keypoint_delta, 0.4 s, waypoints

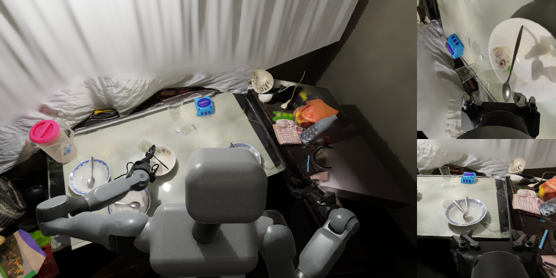R 454 1144 450, -31 58 76, 92 -2 39, 89. L -289 1240 663, 5 54 84, -51 74 -44, 71. Camera 1372, 2 86 51, 100 -3 0

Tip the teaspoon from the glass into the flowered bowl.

L486502508505457527470520487
